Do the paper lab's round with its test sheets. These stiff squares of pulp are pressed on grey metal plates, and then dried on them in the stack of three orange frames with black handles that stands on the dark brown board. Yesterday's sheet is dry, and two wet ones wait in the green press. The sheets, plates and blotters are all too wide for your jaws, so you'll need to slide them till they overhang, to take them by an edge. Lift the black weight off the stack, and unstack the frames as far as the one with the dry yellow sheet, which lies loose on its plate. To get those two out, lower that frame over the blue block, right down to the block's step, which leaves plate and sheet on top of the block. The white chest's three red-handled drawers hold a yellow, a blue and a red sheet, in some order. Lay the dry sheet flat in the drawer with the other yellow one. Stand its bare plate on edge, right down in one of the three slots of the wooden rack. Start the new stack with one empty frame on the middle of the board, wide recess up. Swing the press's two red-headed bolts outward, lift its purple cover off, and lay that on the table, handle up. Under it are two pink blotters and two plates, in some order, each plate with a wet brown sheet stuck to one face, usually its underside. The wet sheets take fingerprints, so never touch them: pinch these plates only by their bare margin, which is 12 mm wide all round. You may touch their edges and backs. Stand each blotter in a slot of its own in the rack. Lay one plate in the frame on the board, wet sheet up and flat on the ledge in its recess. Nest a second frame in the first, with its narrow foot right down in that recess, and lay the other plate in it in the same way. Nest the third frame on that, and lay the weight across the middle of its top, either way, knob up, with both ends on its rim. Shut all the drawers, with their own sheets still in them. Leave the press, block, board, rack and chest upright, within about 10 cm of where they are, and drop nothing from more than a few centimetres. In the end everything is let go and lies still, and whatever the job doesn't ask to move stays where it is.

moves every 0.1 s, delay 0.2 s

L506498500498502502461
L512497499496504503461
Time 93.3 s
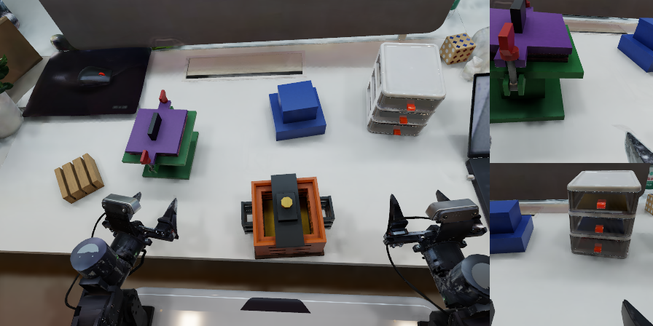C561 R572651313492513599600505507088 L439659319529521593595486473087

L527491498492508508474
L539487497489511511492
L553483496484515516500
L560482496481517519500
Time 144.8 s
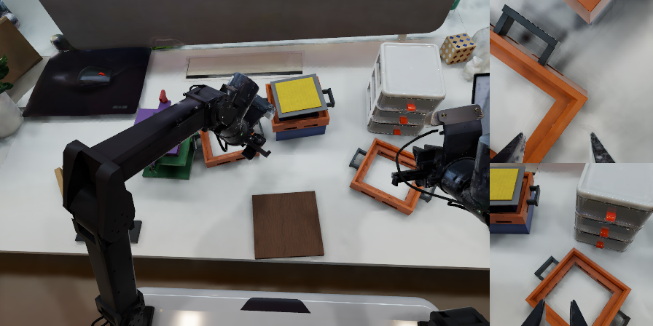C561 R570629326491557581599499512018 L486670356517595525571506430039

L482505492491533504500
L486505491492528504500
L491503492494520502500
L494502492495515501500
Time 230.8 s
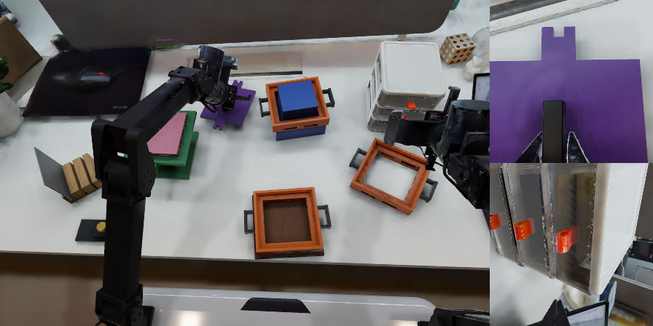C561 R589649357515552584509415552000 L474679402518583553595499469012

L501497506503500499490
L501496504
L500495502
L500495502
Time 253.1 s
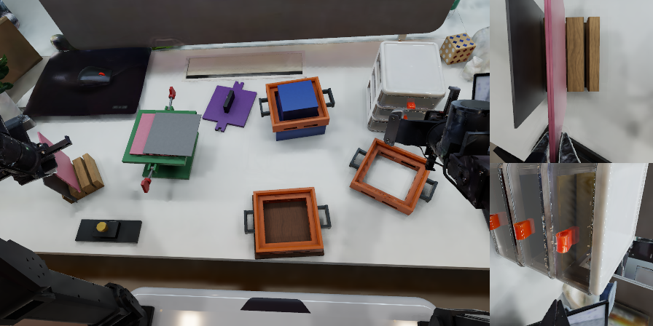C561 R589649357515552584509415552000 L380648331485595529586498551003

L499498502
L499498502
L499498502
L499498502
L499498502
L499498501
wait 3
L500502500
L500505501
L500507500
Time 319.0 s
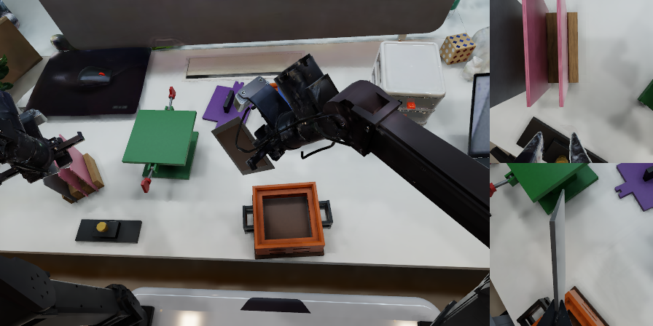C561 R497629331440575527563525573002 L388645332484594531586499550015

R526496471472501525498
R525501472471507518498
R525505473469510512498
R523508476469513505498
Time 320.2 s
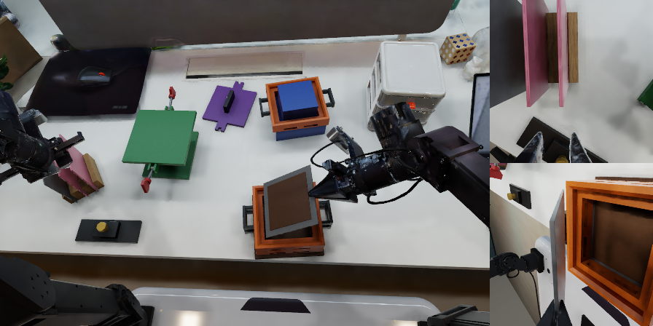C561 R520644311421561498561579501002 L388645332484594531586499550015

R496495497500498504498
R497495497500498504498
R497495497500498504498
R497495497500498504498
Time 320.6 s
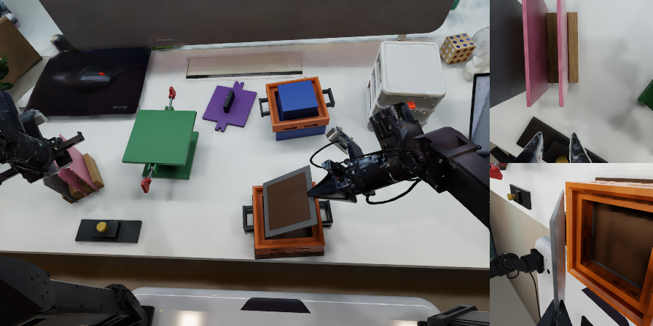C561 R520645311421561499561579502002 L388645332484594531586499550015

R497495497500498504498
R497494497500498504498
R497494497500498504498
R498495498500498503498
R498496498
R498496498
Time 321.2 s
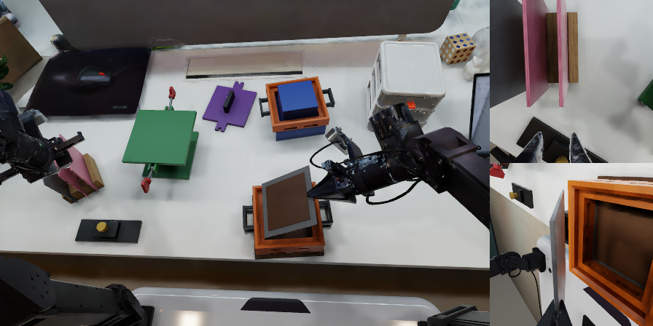C561 R520645311420560498560580502002 L388645332484594531586499550015

R498496498
R498496498
R498496498
R498497498
R499498499
hold
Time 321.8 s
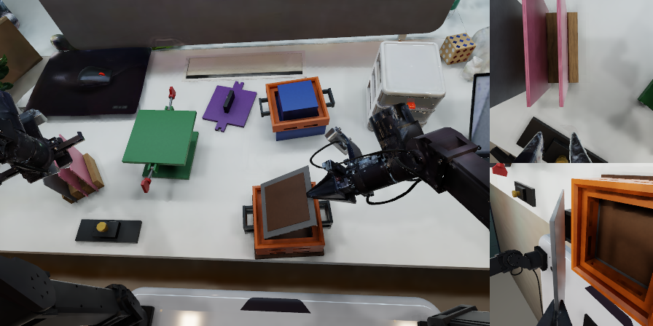C561 R519644311419559497559581502002 L388645332484594531586499550015

hold
R499504500
R498508500
R497515499500501501498
R496519500
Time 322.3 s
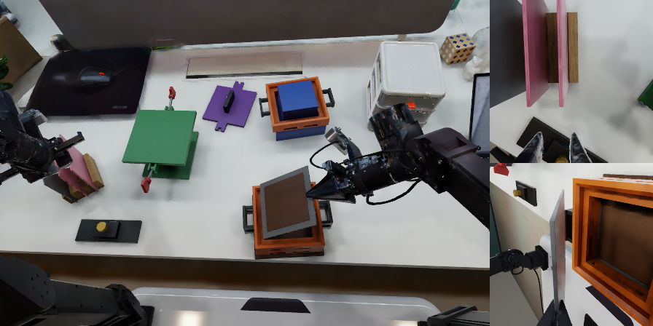C561 R519645311419558497558581503002 L388645332484594531586499550015

R496518500
R497514502
R498512502
R498511502
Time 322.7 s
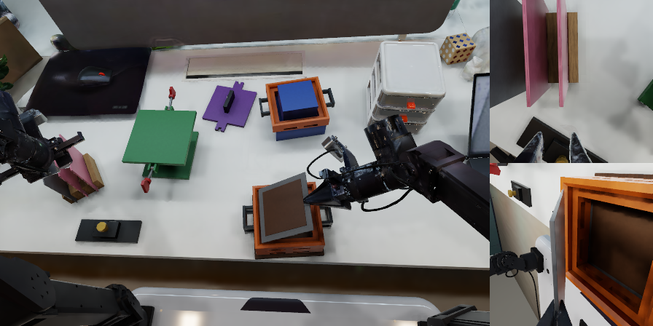C561 R518651310418557497557582502002 L388645332484594531586499550015

R499507501
R499504501
R500502501
R500502500
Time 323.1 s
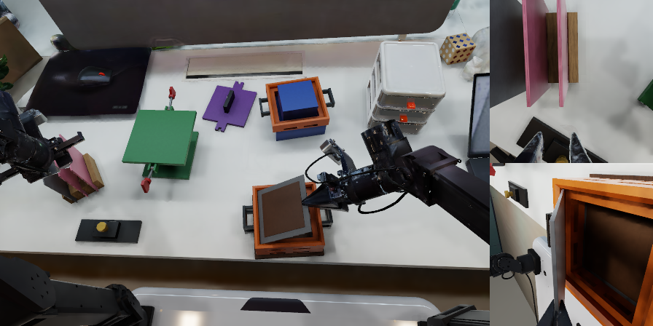C561 R518653310418557497557582502002 L388645332484594531586499550015

R500503500
R500503500
R500502501
R501502501
R500502501
R500502501
R500502501
R501502501
R501502501
R500502501
R500502501
R501502501
hold
R501502501
R501502501
R501502501
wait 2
R501505500500501499528 L505501502500500500505
R502508501500501499528 L510501505499501500505
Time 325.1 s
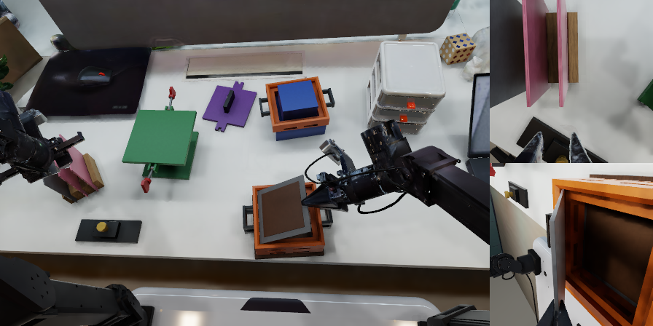C561 R517654310418557497557582502002 L388645332484594531586499550015

R503510501500500499520 L522503511499502501500
R504512501 L531504516499503502500
R504513500 L545507523500504502500
R504512500 L552509528501504503500
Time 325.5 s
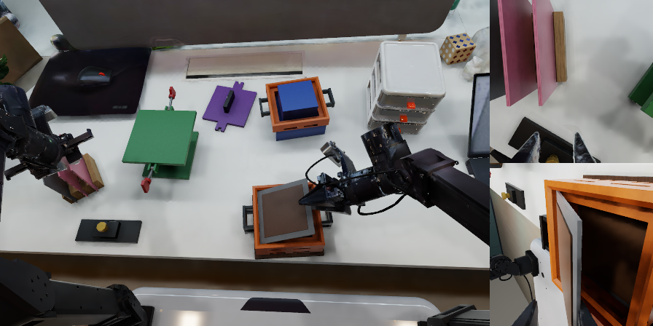C561 R518656310418557498557582501029 L394645334484594531588500547019

R503511500 L558510531502505503500
R503511500 L559509532503505504500
R503510500 L559508533505504504500
R502508500 L560506535506504503500
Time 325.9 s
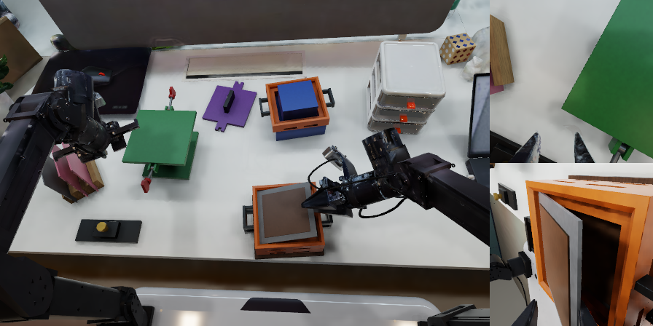C561 R520661310419558498558581501029 L416648344484593534592502538019

R504504500 L559506535507504503500
R507501500 L560506535507505503500
R511499499 L560506534507505502500
R514499498 L560506534507505502500
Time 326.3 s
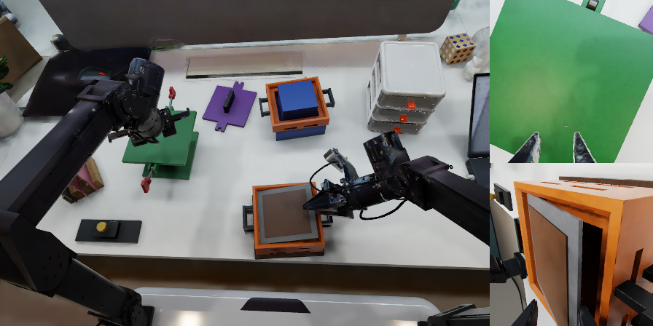C561 R521663311419558498558581502029 L441650355485590541596503529019

R516490498 L560506534508505502500
R518482498 L560506535508505502500
R516477497 L558506534508505501500
R513478496 L555506532507505500500
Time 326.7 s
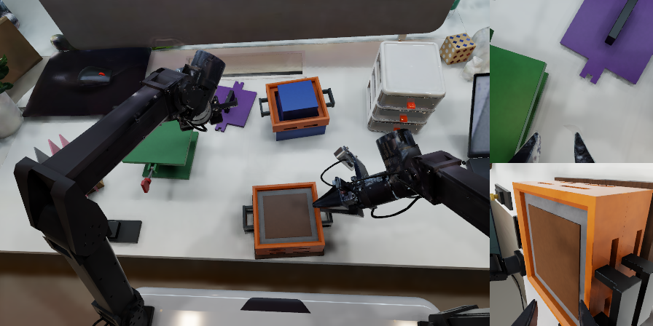C561 R526662311418558498558582501029 L462653365487587549598502521019

R509484496 L548505528506505500500
R506489496 L542504524505504500500
R503495496 L532503519504503501500
R501497497 L525503515503502501500
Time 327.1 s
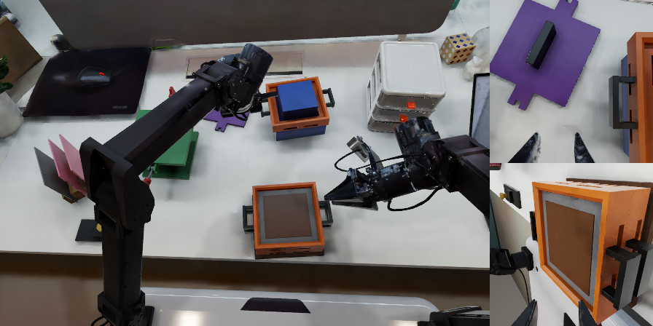C561 R531654312418557498557582502029 L488656377494582557599499512019

R500498497 L515502509502501502500
R500498498 L509502506
R500499498 L503501503
R500499498
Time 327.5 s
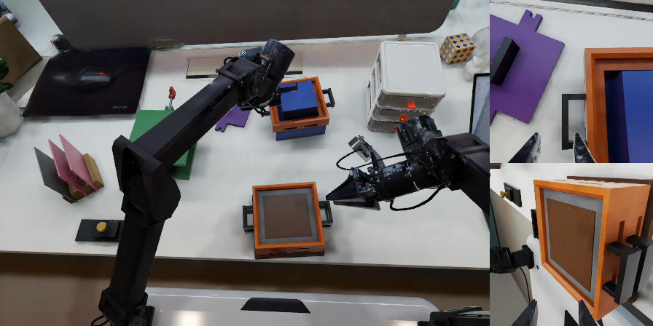C561 R531653311418558498557582502029 L497656382496580560600498509019

R500499498 L498501500
R500499497 L498500501
R500499497 L498500501
R500499498 L498501500
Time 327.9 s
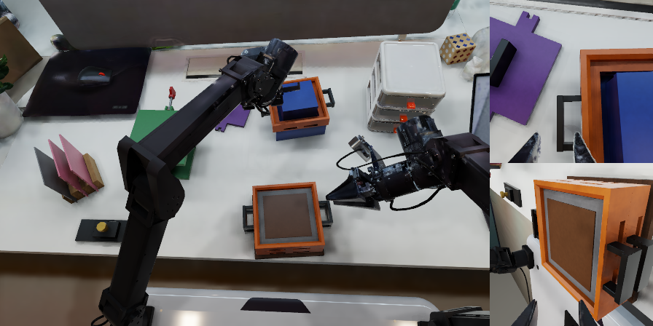C561 R531653311418558498557582502029 L498657383496580560600499509019

L498501500
L498501501
hold
hold
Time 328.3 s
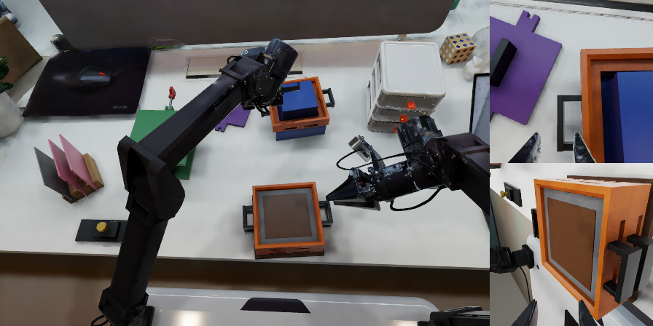C561 R531653311418558498557582502029 L498657382496580560600499509019

L498501500
L498501500
hold
hold
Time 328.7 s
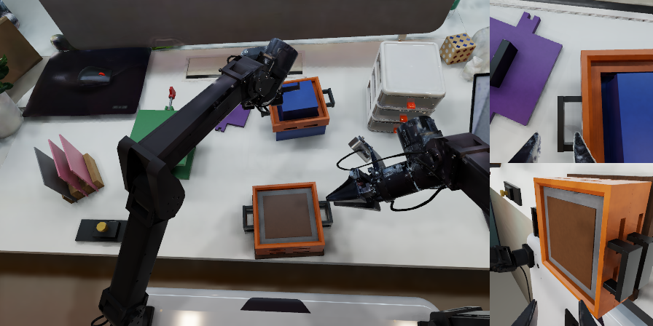C561 R531653311418558497557582502029 L498656383496580560600499509019

hold
hold
hold
hold
L500504502
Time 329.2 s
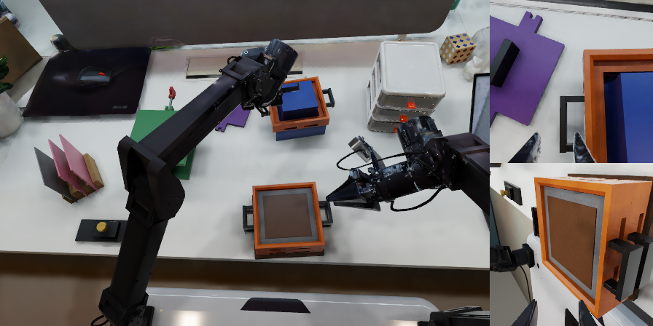C561 R531653311418557497557582502029 L498657383495580560600500509019

L500508503
L499518507
L499526510
L498528510
L498524509
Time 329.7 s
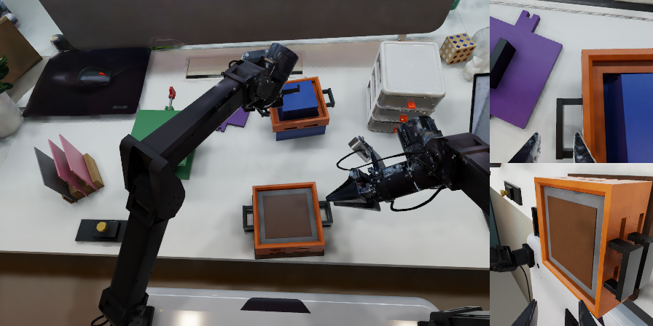C561 R531653311418557497557582502029 L498661384495579561600499509019

L499515507
L501511505
L501507502
L500505501
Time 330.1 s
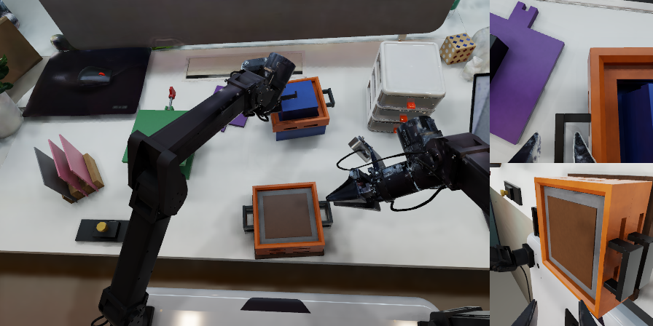C561 R531653311418557497557582502029 L497668387494579561599500510019

L500503500
L501502500
L501502500
hold
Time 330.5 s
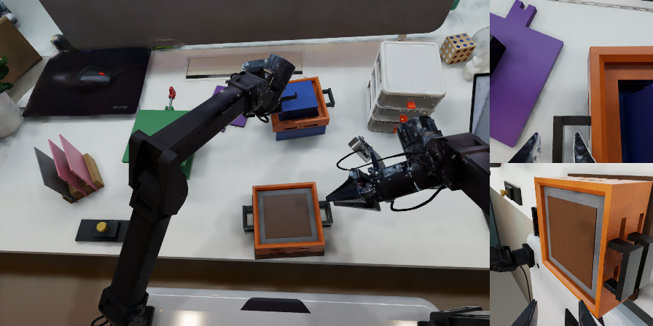C561 R531653311418557497557582502029 L497669387494579561599500510019

hold
hold
hold
hold
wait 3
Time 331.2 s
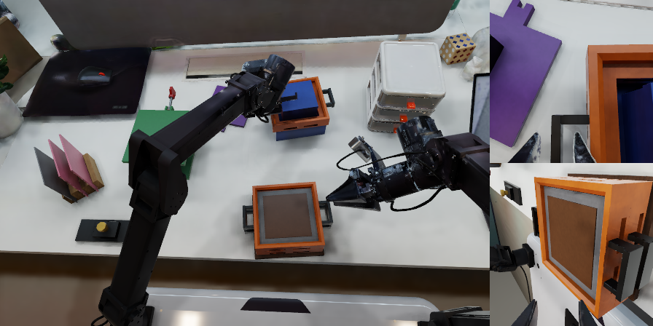C561 R531653311418557497557582502029 L497670387495580560600499510019

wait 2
L500500500501500500481
L500500501501500499481
L500499500501500500492
L499498500500500500495
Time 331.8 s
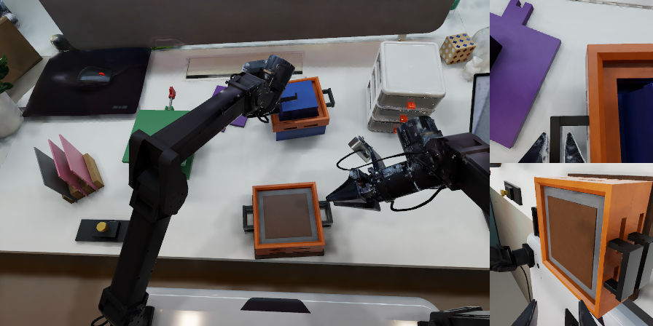C561 R531653311418557497557582502029 L497670387495579560600499509007

L499498500500500500495
L499498500500500500495
R505497502504502497500 L500493500
R510494505508504494500 L500487499
R523489511516508486500 L501478500501499499495
R532486516522511480500 L502470501503499499495
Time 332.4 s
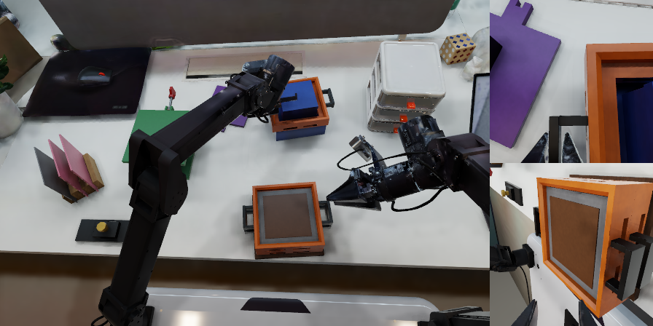C561 R532651311419558500558581504029 L497670387495580560600500509006

R538482519526513476500 L503464501505499499495
R540482520527513475500 L501463499505499500495
R542482521528513475500 L500460499506499500495
R543480522530514475500 L499456500507499499495
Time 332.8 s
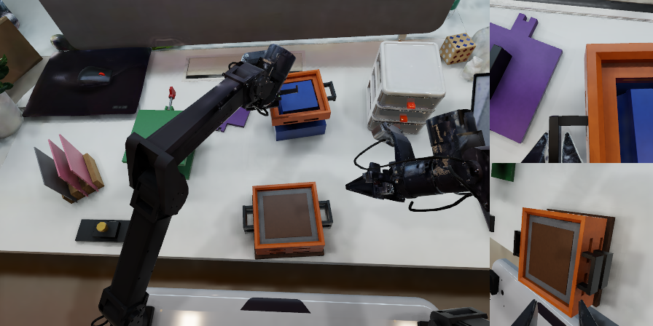C561 R543644315436572526576562517029 L498662387495579561600500508006

R543478522530514475500 L498457491507499500495
R543478522530514475500 L498459482508499500495
R539479521526513478500 L496474457505500500495
R535481519524512480500 L496489439502501498495
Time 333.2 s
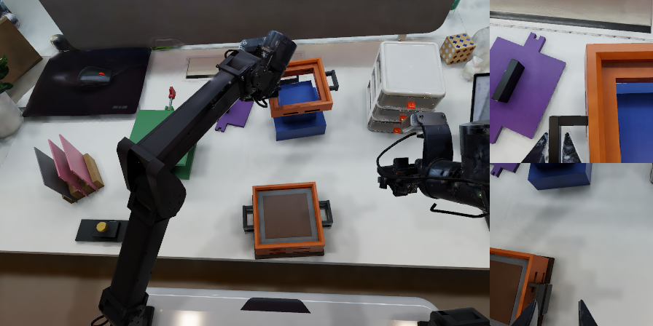C561 R555637320461573556592533521029 L497652386494576564600500508006

R525485515517509486500 L496495429501501497495
R518489511512506490500 L496495429502500496495
R511494508507504495500 L495496429502499496495
R507498505504504497500 L494498429501499497495
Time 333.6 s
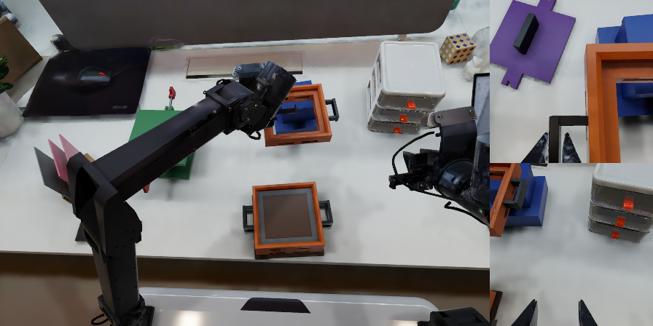C561 R567630324485560579599504515029 L494649360495577563600503504006

R505499504502503498500 L493499430500499497495
R506498504502503499500 L492500429499499498495
R505498504501503499500 L491500437
R504498504501503499500 L491501445500498499495
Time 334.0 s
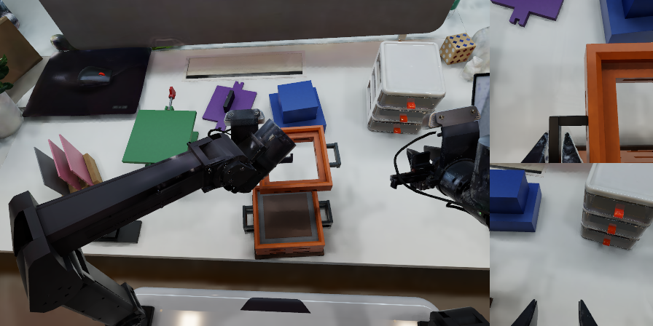C561 R568629325488558581599500515029 L490650332499579561600501501006

R504499504501503499500 L492507462501497499495
R504498503502503499500 L494512474501497499495
R504498503502503499500 L496512489502497499495
R505498504501503499500 L498507498503497499495
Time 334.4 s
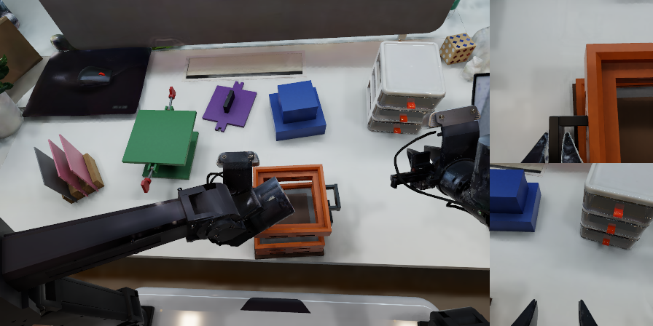C561 R568629325488558581599500515029 L487653312499581559600501500006

R505499504501503499500 L500500503504497498495
R505499504501503499500 L500497504504498499495
R504498503502503500500 L499497503503499499495
R504498503502503500500 L499496503503499499495
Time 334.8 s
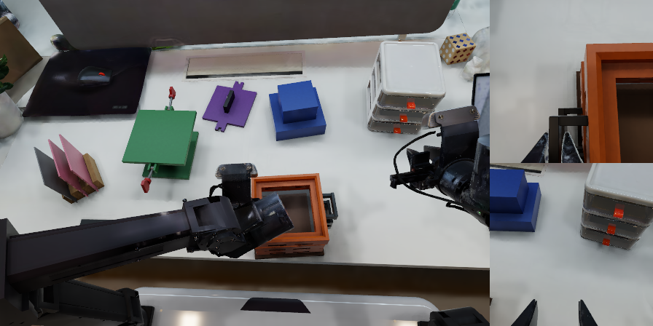C561 R568629325488558581599500515029 L487657309499581558600501501006

R504498504501503499500 L499496503503499500495
R505499504 L499496503503499500495
R505499504501503499500 L499496503503499500495
R505498503502503500500 L499496503503499500495
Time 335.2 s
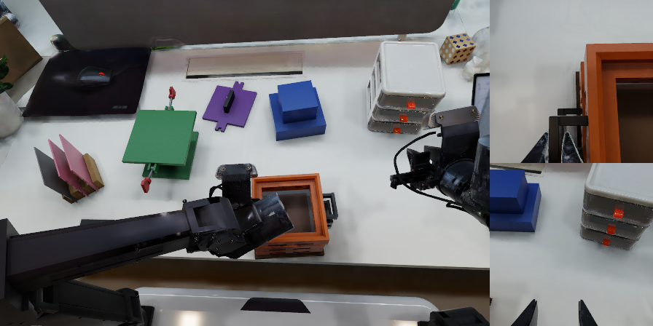C561 R568629325488558581599500515029 L487657309499581558600500501006

R505498503502503500500 L499496503503499500495
R504498504 L499496503503499500495
R504499504 L499496503
R504499504 L500497502
